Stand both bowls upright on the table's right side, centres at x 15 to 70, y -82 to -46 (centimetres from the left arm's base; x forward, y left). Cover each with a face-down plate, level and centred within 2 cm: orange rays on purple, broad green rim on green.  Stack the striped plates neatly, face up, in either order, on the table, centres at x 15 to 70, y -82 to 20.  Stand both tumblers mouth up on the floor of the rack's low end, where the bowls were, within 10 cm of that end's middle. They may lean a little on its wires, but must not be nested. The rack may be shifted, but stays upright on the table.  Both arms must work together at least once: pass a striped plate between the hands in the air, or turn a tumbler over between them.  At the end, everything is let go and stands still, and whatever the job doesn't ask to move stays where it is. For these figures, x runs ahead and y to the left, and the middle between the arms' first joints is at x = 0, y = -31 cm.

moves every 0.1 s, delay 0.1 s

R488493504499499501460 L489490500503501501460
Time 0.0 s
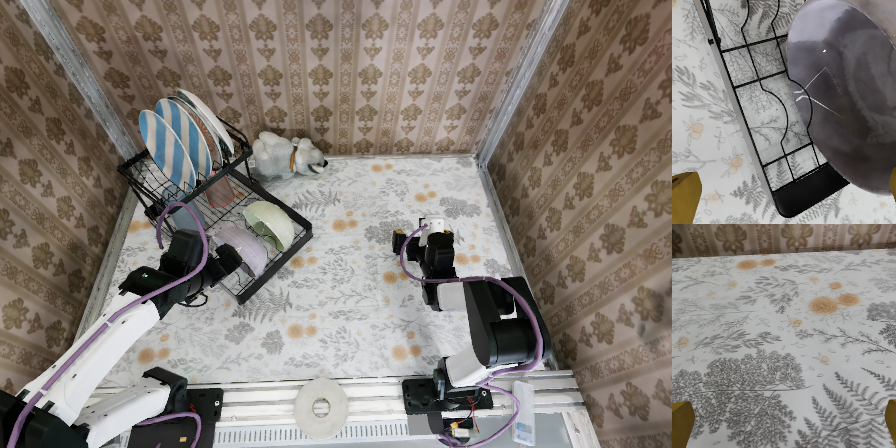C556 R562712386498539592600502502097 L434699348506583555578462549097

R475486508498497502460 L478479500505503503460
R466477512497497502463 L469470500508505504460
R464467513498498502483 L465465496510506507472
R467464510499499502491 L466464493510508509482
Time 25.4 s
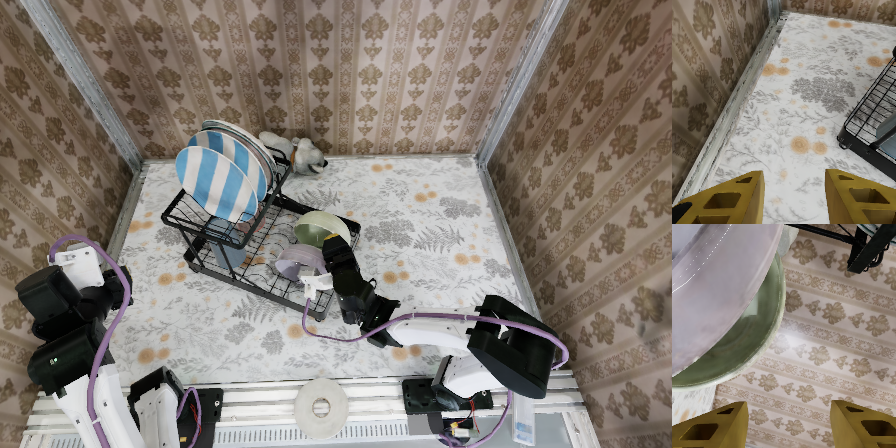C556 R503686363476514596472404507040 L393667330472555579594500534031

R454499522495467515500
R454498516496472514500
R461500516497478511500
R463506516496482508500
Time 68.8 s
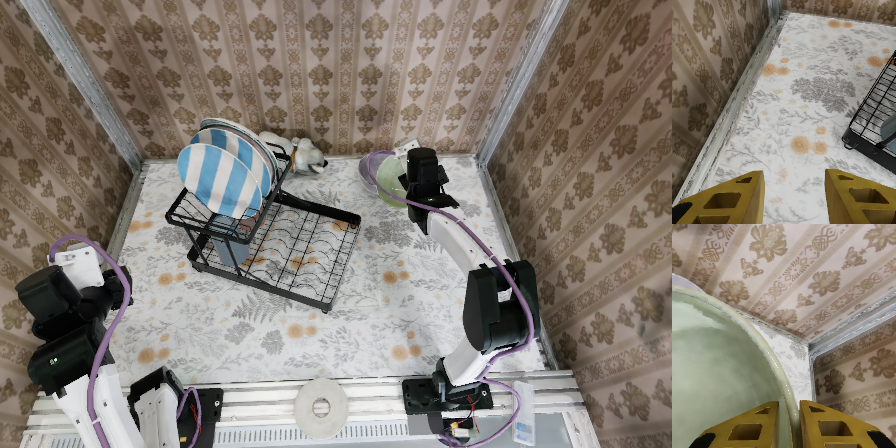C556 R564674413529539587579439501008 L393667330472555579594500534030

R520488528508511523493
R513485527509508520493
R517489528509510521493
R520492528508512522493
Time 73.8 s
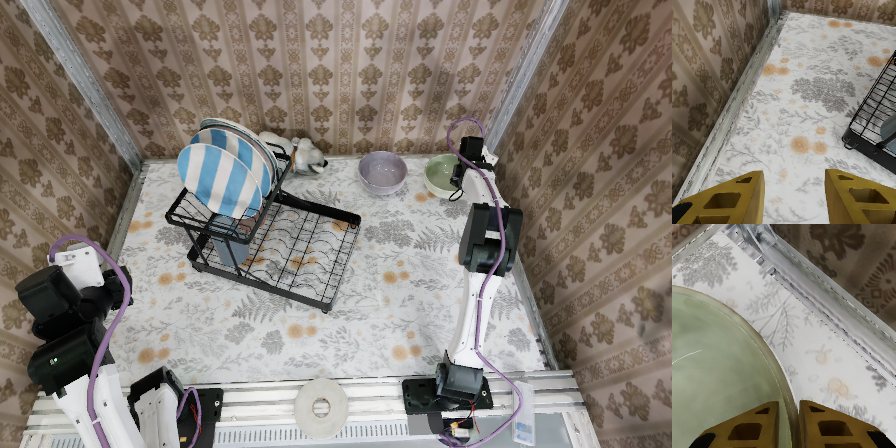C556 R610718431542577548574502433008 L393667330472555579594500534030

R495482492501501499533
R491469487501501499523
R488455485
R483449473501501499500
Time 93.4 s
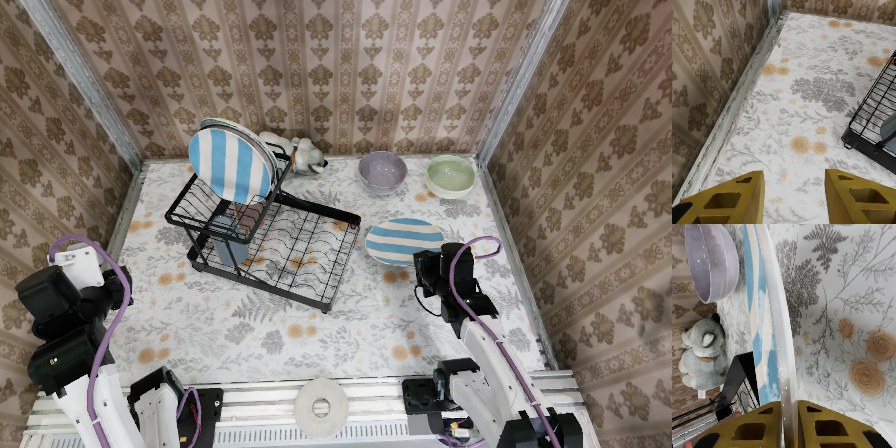C556 R555704358480562576520579442005 L393667330472555579594500534030

R506494514514506504496
R504493518514504503496
R503498519514503502496
R503506517512502501496
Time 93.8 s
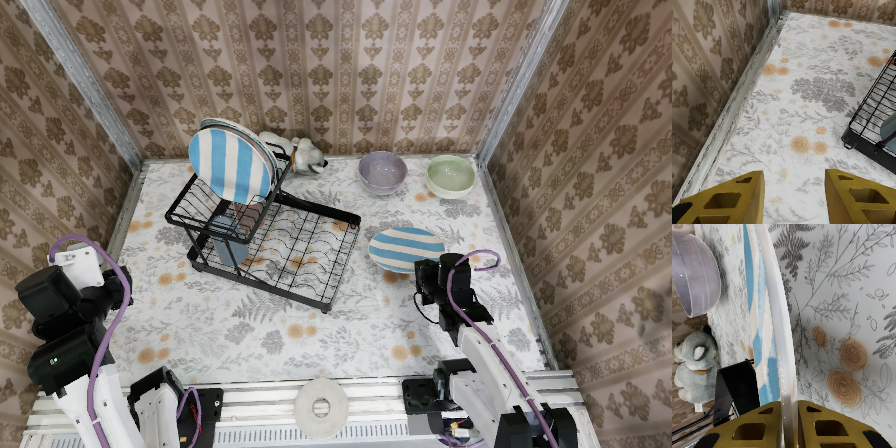C556 R557712357482562576515579440005 L393667330472555579594500534030

R503503515513502501496
R503495517515501500496
R502497510510501500496
R502498505506500500496
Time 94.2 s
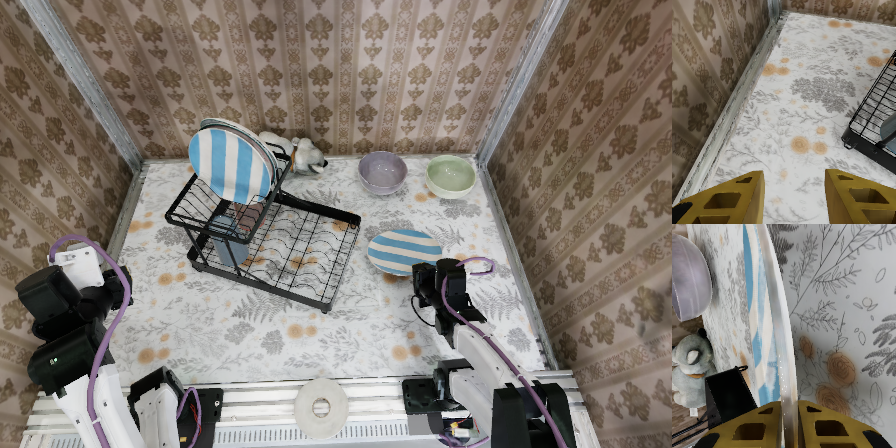C556 R557717358482560578514580442005 L393667330472555579594500534030

R501500501503500500496
R501500501503500500496
R501502499502500500496
R501505497501500500496
R500507496499500500496
R500510494498499500496
R500511492
R500511492
R500511493
R500511493
R500511493
R500511493
R500511493
R500510493497499500496
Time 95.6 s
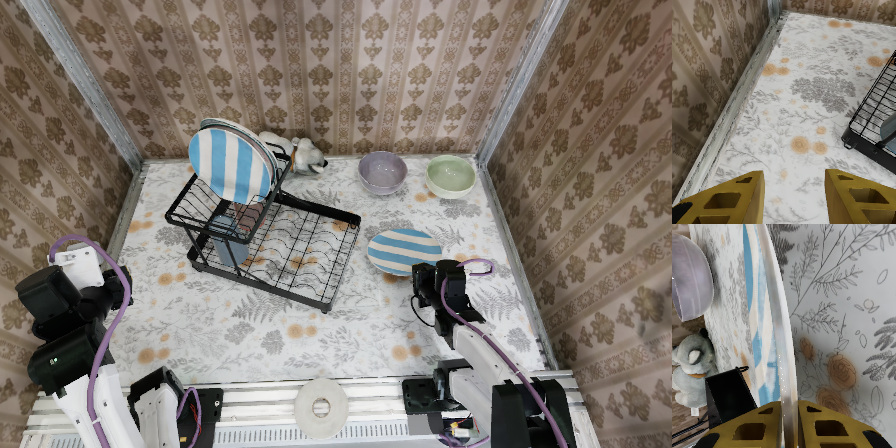C556 R557718358482559579514581443005 L393667330472555579594500534030

R500509493496499500496
R501509494496500499496
R501509494496500499496
R501509494496500499496
R500509494496499499496
R500509494496499500496
R500509494496499500496
R500509494496500499496
R500509494496500499496
R500509494496500499496
R497503503499503500520
R495497512502506500520
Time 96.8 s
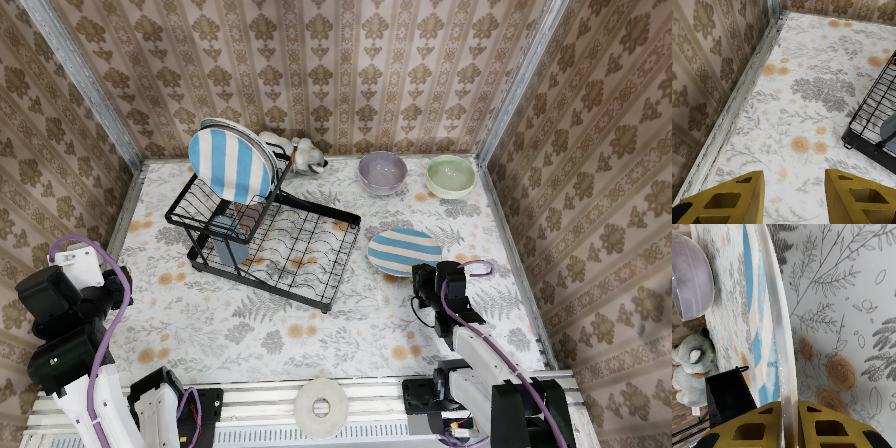C556 R557718358482559579514581443007 L393667330472555579594500534030

R496502514498505498515
R499502516495503497500
R503493512498503498500
R504486507501502498500
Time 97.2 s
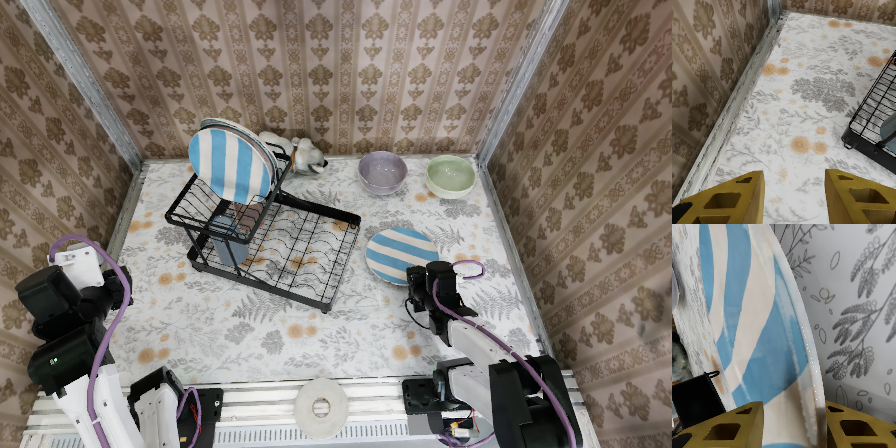C556 R555725357483567572515574435024 L393667330472555579594500534030

R506489496
R508492487501501498500
R509477488503501499500
R509465489502501498500
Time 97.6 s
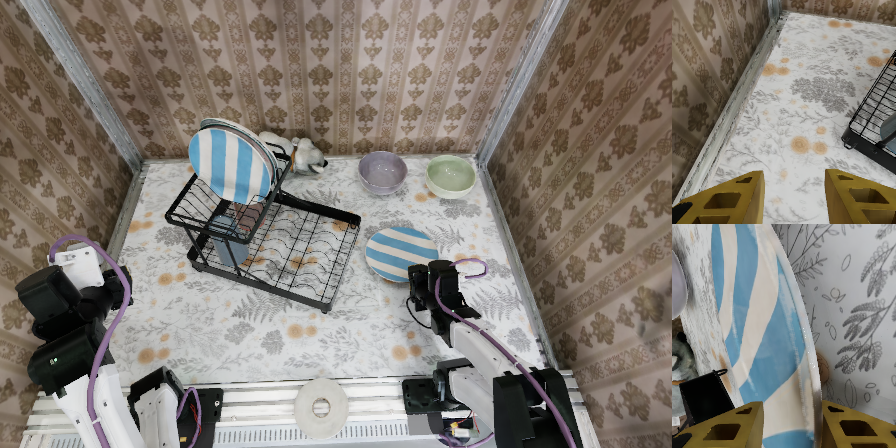C556 R556721356484566574514576436024 L393667330472555579594500534030

R502448492502497497500
R496434495503493495500
R487444502501487491500
R480465504497482488500
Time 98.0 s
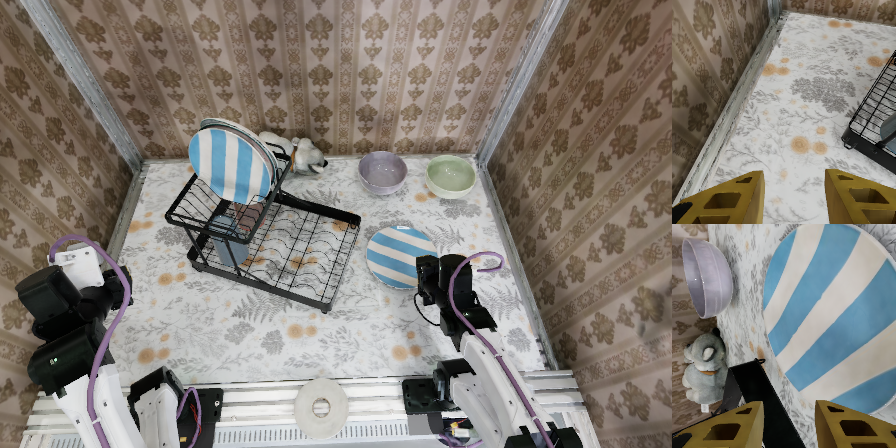C556 R557703356485559580516581444024 L393667330472555579594500534030

R475477508497478485500
R473477512500477485500
R472468514506477485500
R470461516509476485500
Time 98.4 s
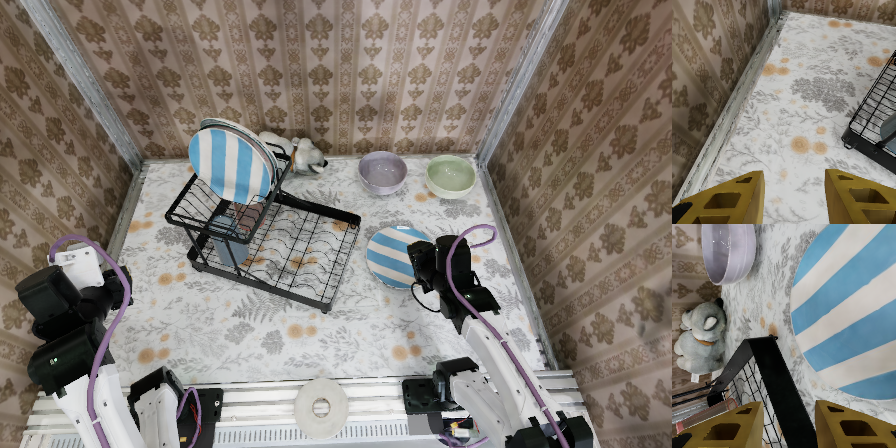C556 R551695359478561576536577448024 L393667330472555579594500534030

R469458516511476485500
R469461516511476485500
R468463514511476485500
R467463514511476486500
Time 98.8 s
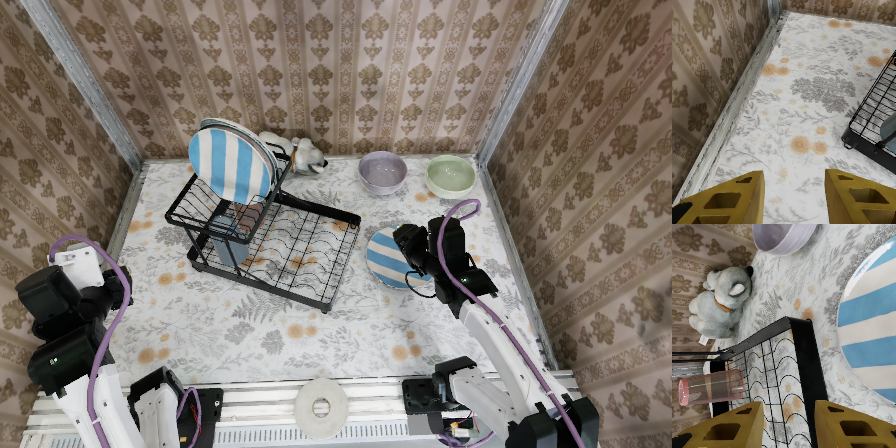C556 R542684364468556576556576468024 L393667330472555579594500534030

R466463513512477486500
R466463512513477486500
R465464511513477486500
R465464511514477486500
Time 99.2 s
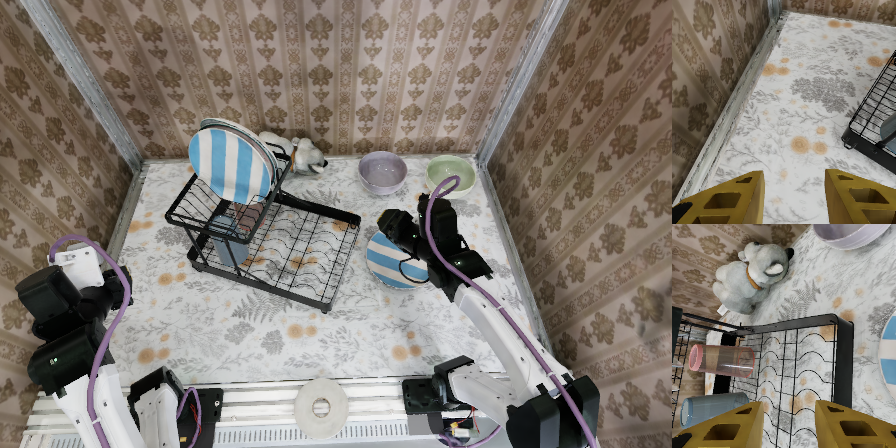C556 R532673368458551575570571490024 L393667330472555579594500534030

R463464510514477486500
R463465508515478486500
R462466507516478486500
R462467506516478487500
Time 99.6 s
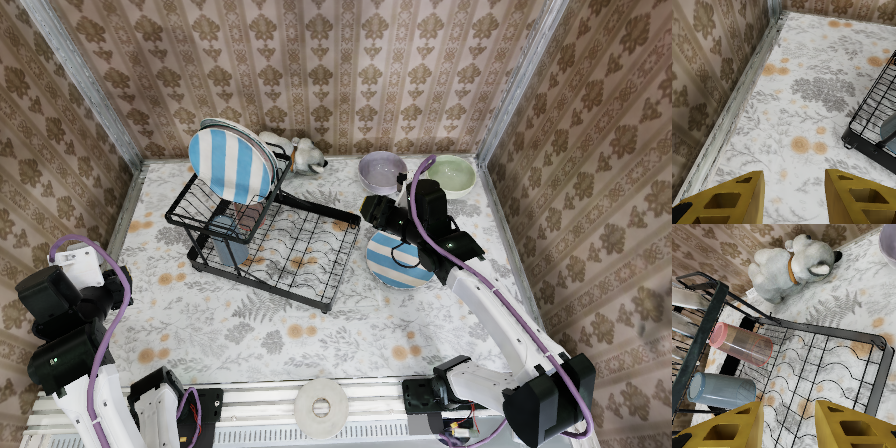C556 R521663371448546572577562516024 L393667330472555579594500534030

R461467506516478487500
R461467505517479487500
R460468503517479488500
R460470501518479488500
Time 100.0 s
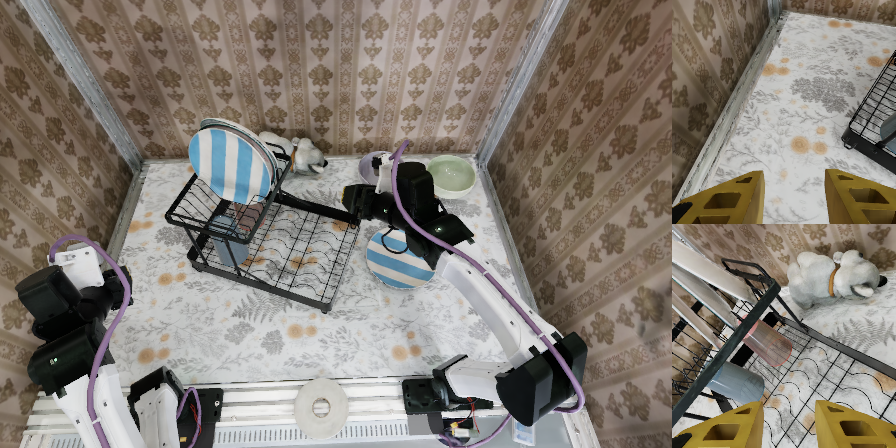C556 R510654373439541568578549540024 L393667330472555579594500534030

R459470501518479488500
R458471500519480489500
R456471498520480489500
R456472497520480490500
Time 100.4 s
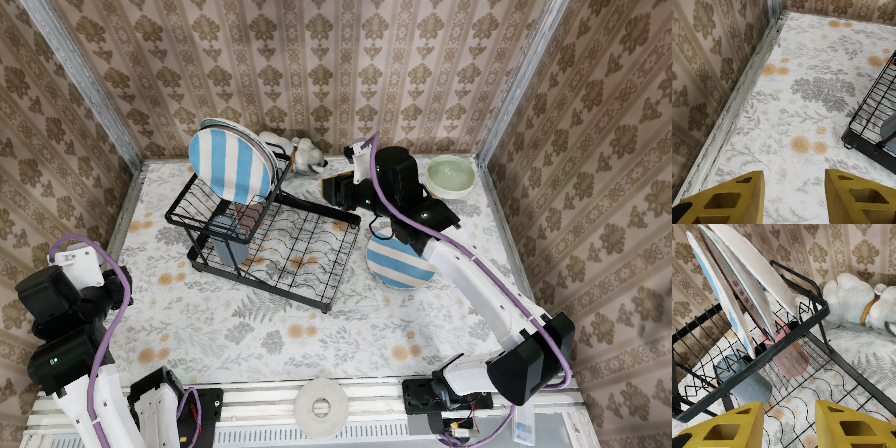C556 R498646374430536562572532562024 L393667330472555579594500534030

R455477501519483491500
R458484505516486493500
R464491506513489494500
R471495510510493497500
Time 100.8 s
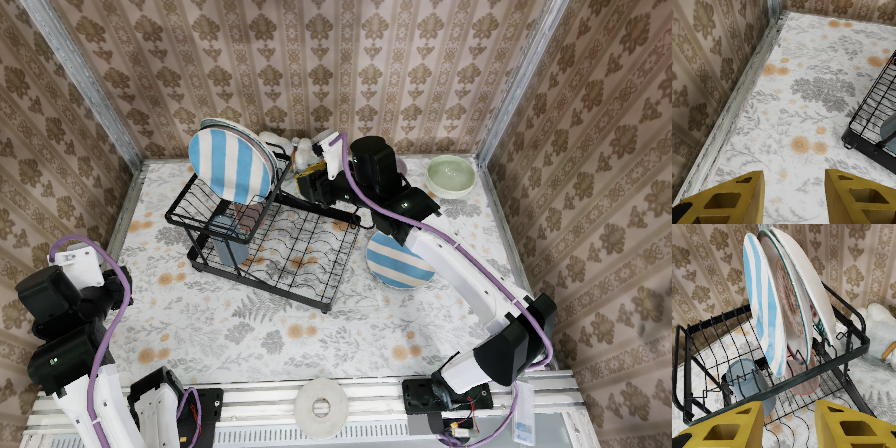C556 R486642373424533555562515577024 L393667330472555579594500534030

R478495511508497499500
R481493512507499501500
R484490512507500502500
R486489512507500503500
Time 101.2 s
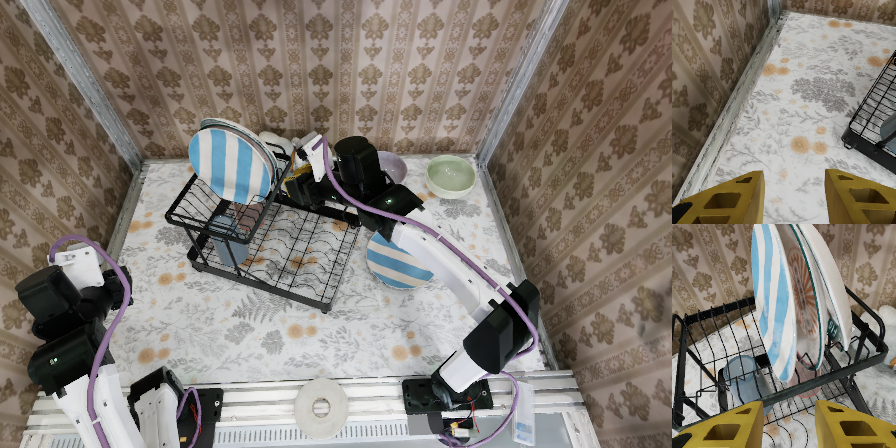C556 R480645375423535553559511580024 L393667330472555579594500534030

R487488512506501503500
R489487511506501503500
R492489507505501502500
R495490503503500502500
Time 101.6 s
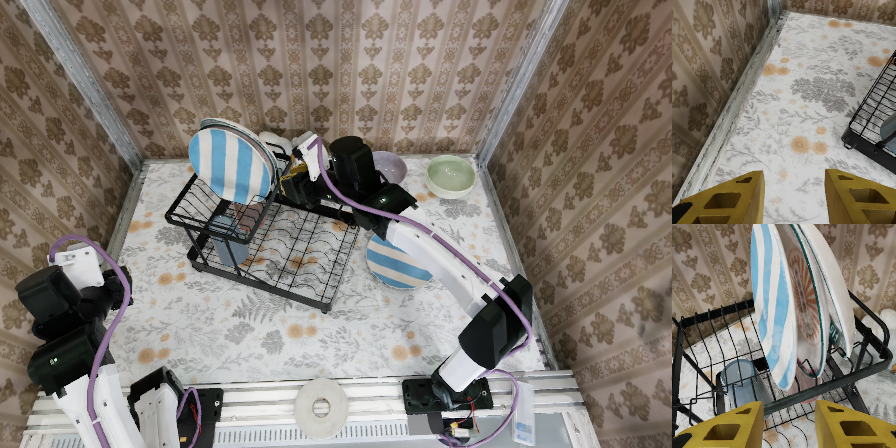C556 R478646377423535553559511580024 L393667330472555579594500534030

R497490502503500502500
R497490502503500502500
R496490502503500502500
R496490501503500502500
R496490501503500502500
R496490501503500502500
R496490501503500502500
R496490502503500502500
R496490502503500502500
R497490502503500502500
R497491502502500502500
R497491502502500502500
R497491502502500502500
R497491502502500502500
R497491502
R497492502
R497495502
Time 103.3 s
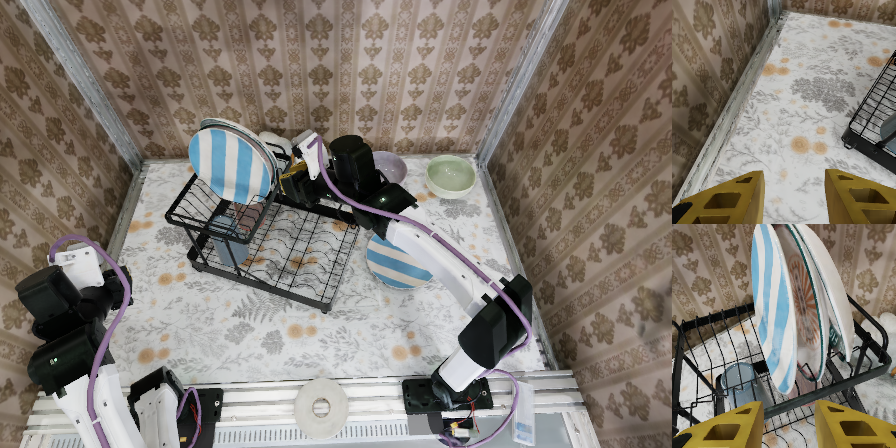C556 R478644377422533553559510580024 L393667330472555579594500534030

R498500501
R498503501
R499504501
R499504502
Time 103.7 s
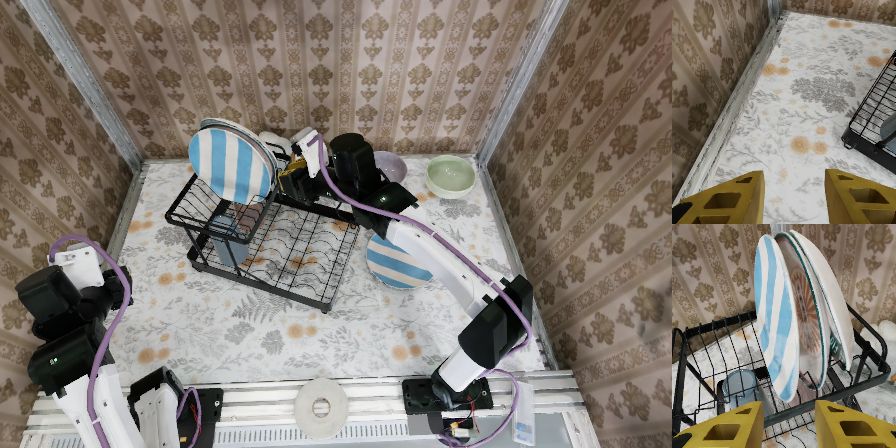C556 R477643377422531554559510580024 L393667330472555579594500534030

R499505502
R499504502
R499504502
R499504502
R499504502
R499504501
R500504501
R500503501
R500502500
R500502500
R493505507501501500500
R485508514502502501500
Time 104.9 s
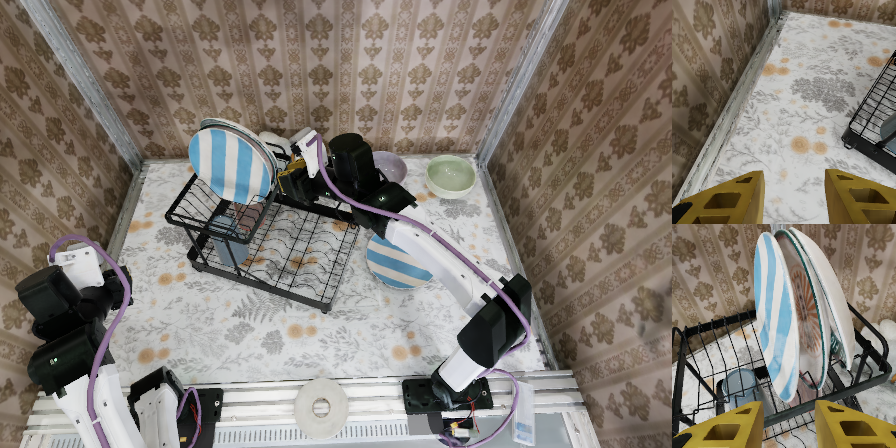C556 R477643377422532554559510580024 L393667330472555579594500534030

R478515519
R476521521500503500500
R479518520
R481513518
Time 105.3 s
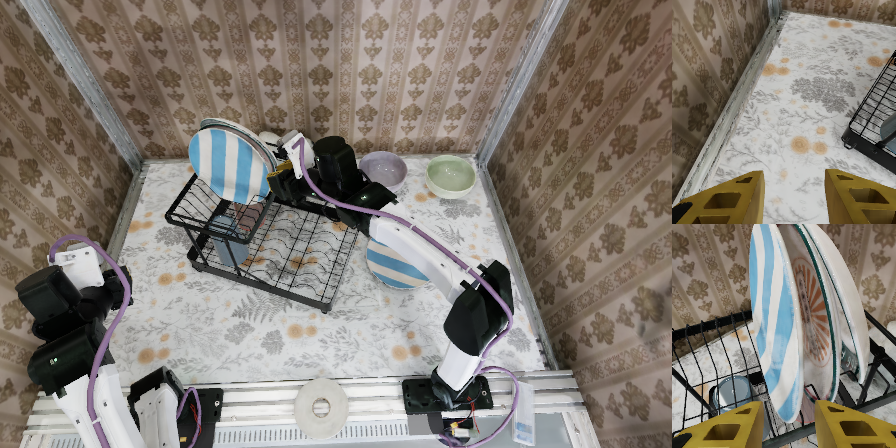C556 R470650382422532554559509580024 L393667330472555579594500534030

R484508517
R485506515
R490503511
R491504510
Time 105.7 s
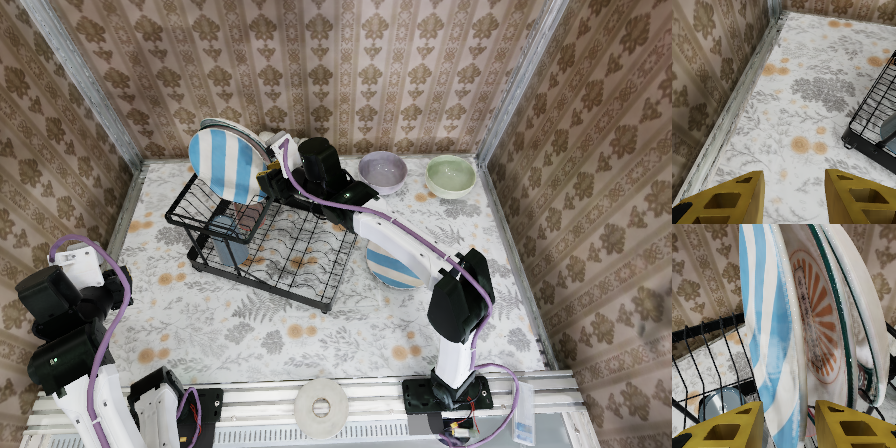C556 R464654386422532555560509580024 L393667330472555579594500534030

R492504509
R492505509
R493507508
R497508507
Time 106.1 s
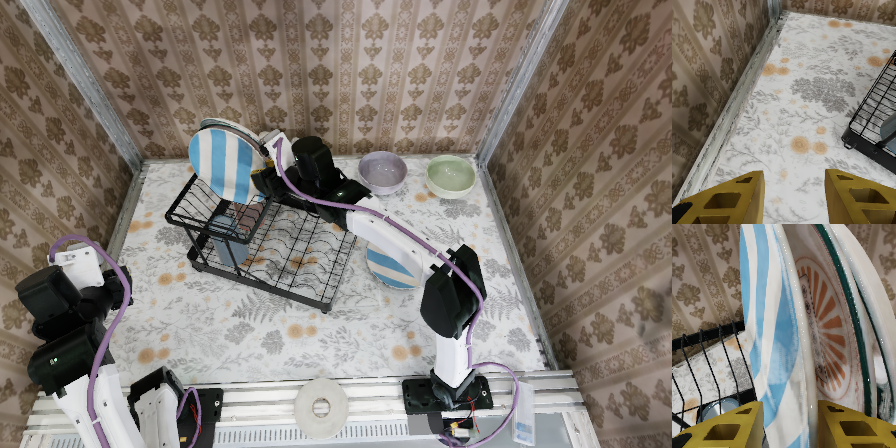C556 R460654388422530555559509580024 L393667330472555579594500534030

R499509507
R503504503497501499500
R506500500497500498500
R506500500497500498500
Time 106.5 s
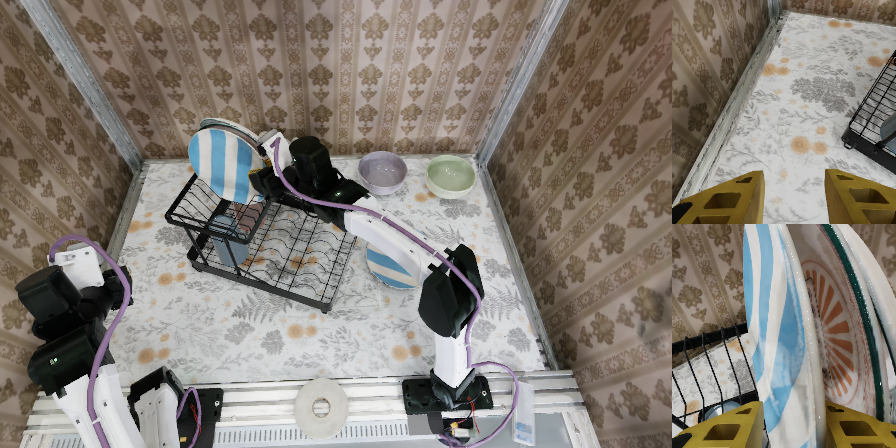C556 R459653388422530555559509580024 L393667330472555579594500534030

R506503500497500498500
R506507500497500498500
R506508500497500497500
R506509500496501497500
R506508500497501497500
R506508500497500497500
R506508500496500498500
R506508499496500498500
R506508500496500497500
R506508500497501497500
R506508500497501497500
R506508500497501498500
R506508500497500498500
R506509500496500498476
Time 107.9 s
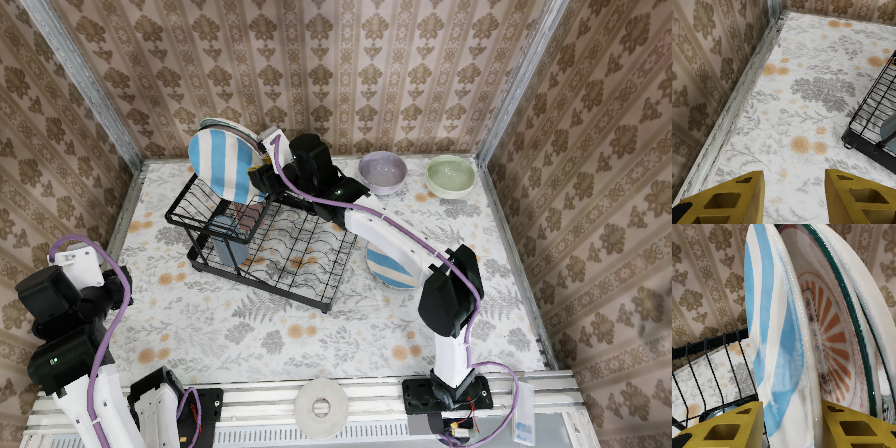C556 R460651388422529555559508580024 L393667330472555579594500534030

R506508499496500498476
R505508498496500498492
R504509498496500498495
R504509498496500498495
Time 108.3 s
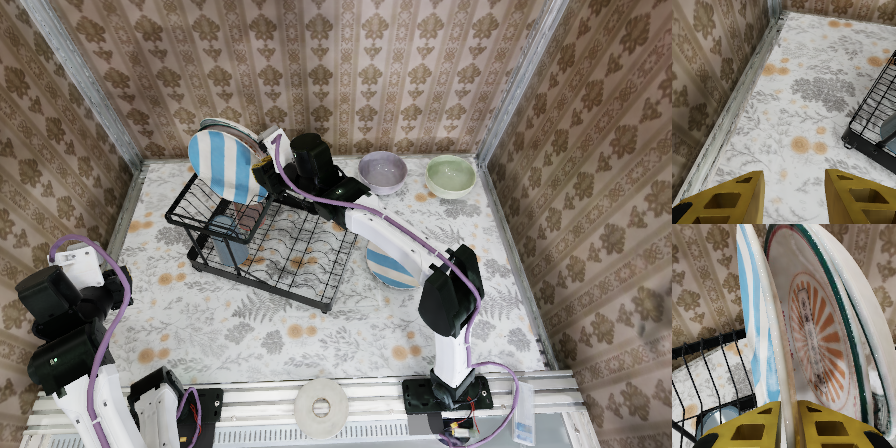C556 R460651388422529555560508580006 L393667330472555579594500534030

R504509498496500498495
R501494500501500502495
R498480502505499507495
R498473504506500509495
R498467505507501512495
R497460506508502514495
R497453507509502516495
R497446507510503518495
R496440507511503520495
R497433507512503522495
R498427508513504524495
R499422507515504526495
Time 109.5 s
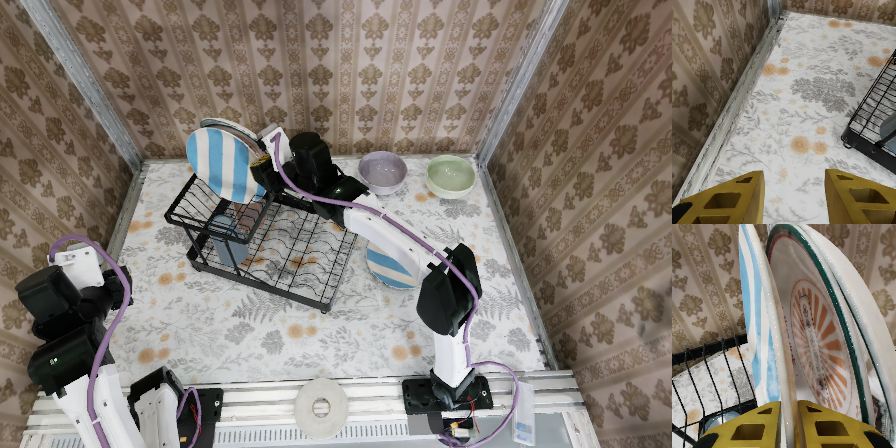C556 R459650389421527555559510580006 L393667330472555579594500534030

R501426505515504523496
R503426504516504522496
R503425503516503522496
R502423502517503523496
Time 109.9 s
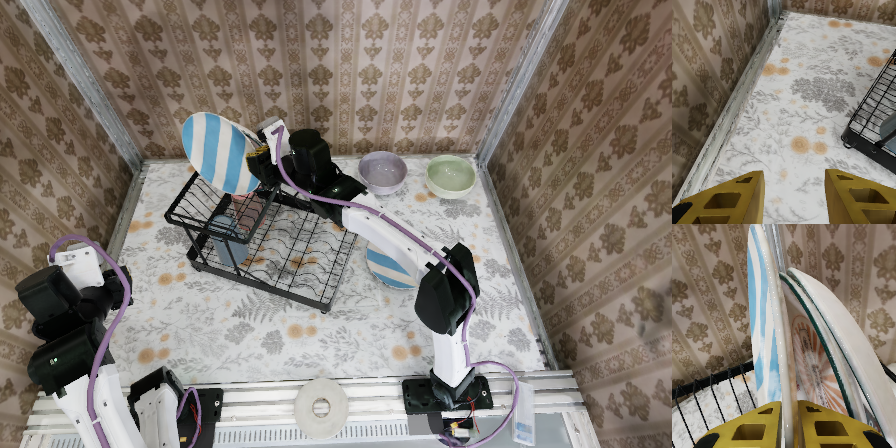C556 R457644391421518558560515578005 L393667330472555579594500534030

R506428498515502521496
R511433494514502518496
R517443490511501513496
R521450485509500510496
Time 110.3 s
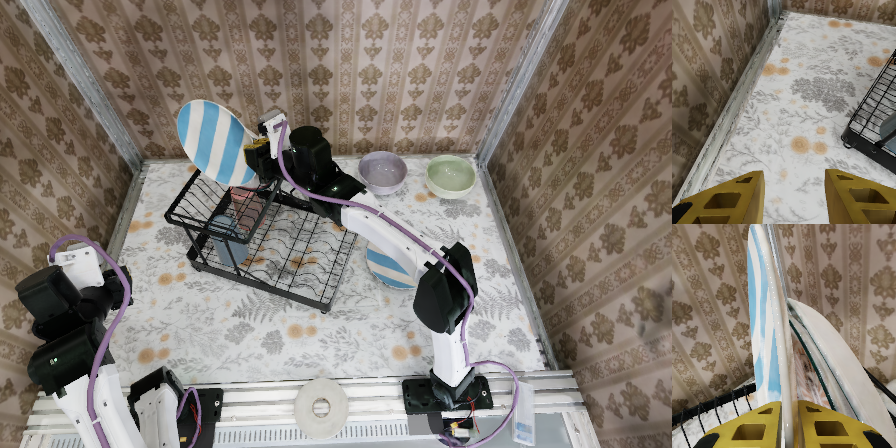C556 R457640392420512559561518577005 L393667330472555579594500534030

R530450481509499508496
R540447477510498506496
R537442479511498508496
R529438482513499509496
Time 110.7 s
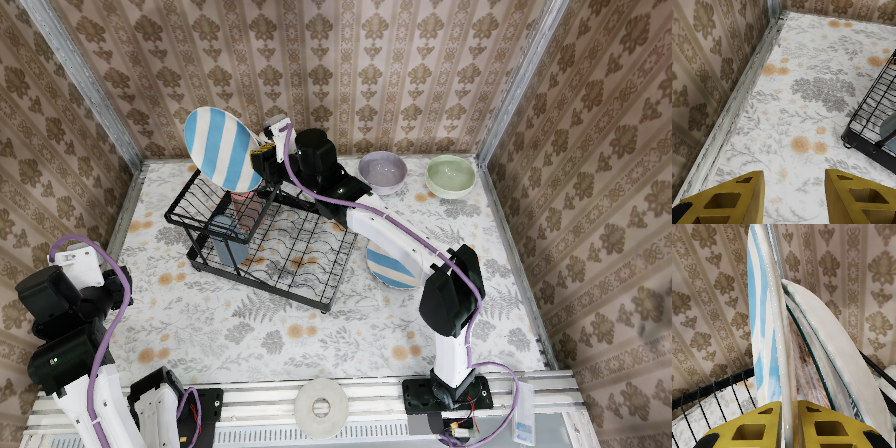C556 R461642390420516558560519577005 L393667330472555579594500534030

R533440480514499508496
R541448477512498505496
R550452472511498504496
R556450470511498504496
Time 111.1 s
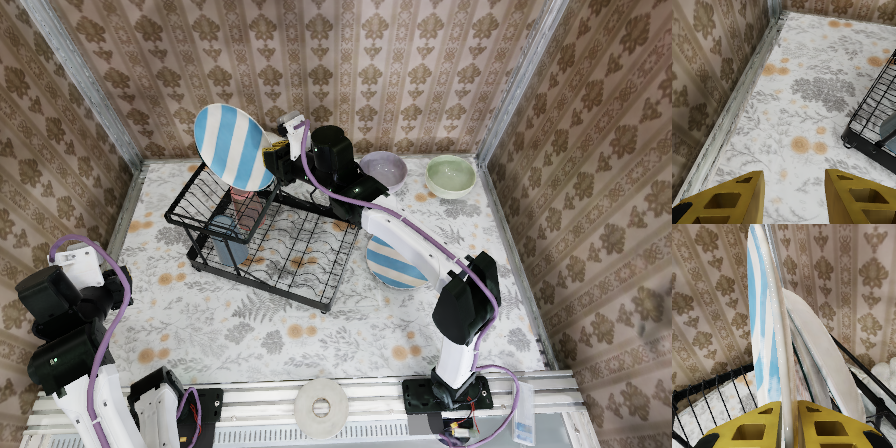C556 R468639388420516558560519578005 L393667330472555579594500534030

R551450472512498504496
R549454472512498504496
R547460471511498503496
R544467472510497502496
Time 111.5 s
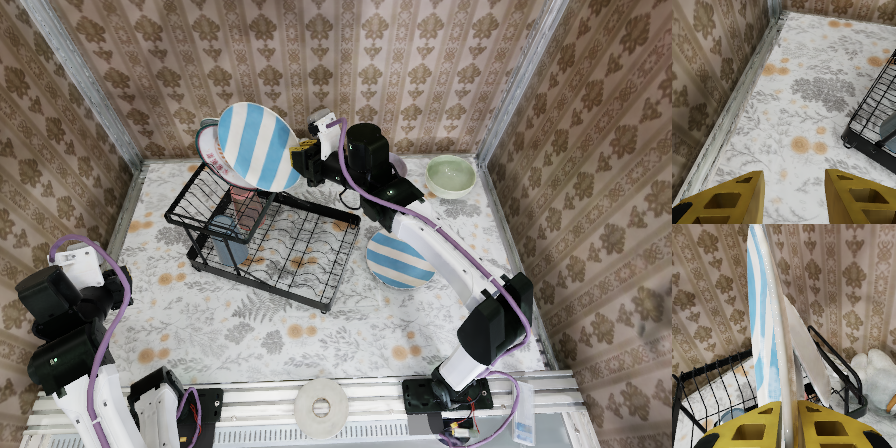C556 R483635384421517559561517577005 L393667330472555579594500534030

R544470470508497502496
R545470469507497502496
R541472468506497502496
R540475467501501505496
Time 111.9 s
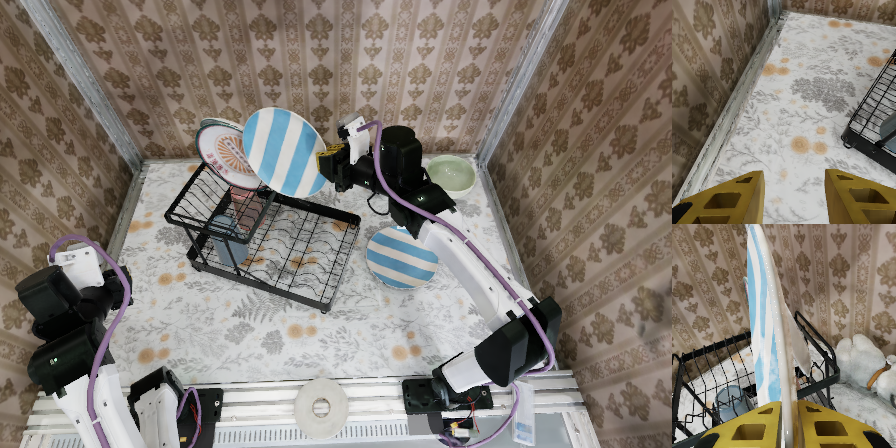C556 R497634380422520559562518576005 L393667330472555579594500534030

R538481465496505508496
R533487465492508511496
R529490467489511513496
R525492471488514515496
